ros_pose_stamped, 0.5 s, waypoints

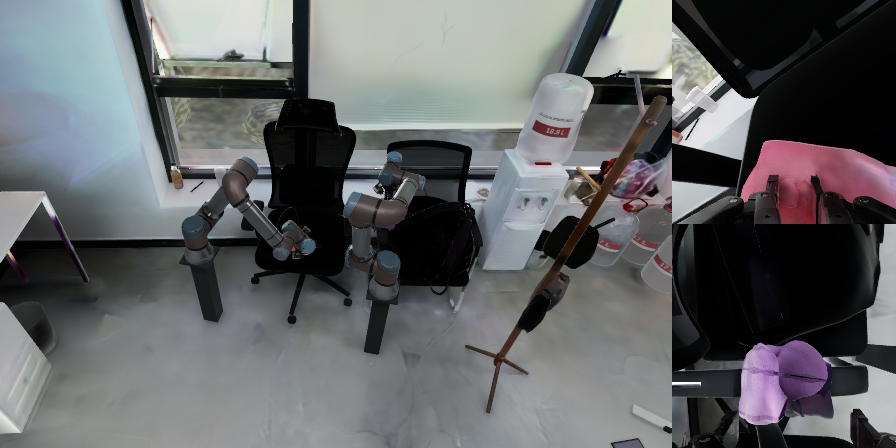R 401 -444 410, 0 0 -100, -98 -17 0, 88. L 250 64 174, 66 51 -55, 7 -78 -63, 27. Camera -1464 -446 1932, 73 11 -68, 19 -98 5
right_pose: {position: {x: 0.4013, y: -0.4439, z: 0.4105}, orientation: {x: 0.766, y: -0.643, z: 0.000, w: 0.002}}
right_gripper: {position: 0.0876}
left_pose: {position: {x: 0.2501, y: 0.0643, z: 0.1737}, orientation: {x: -0.878, y: 0.084, z: -0.344, w: 0.323}}
left_gripper: {position: 0.0267}

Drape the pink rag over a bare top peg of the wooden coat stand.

right_pose: {position: {x: 0.4013, y: -0.4439, z: 0.4105}, orientation: {x: 0.766, y: -0.643, z: 0.000, w: 0.001}}
left_pose: {position: {x: 0.2490, y: 0.0694, z: 0.1672}, orientation: {x: -0.875, y: 0.087, z: -0.343, w: 0.331}}
left_gripper: {position: 0.0001}
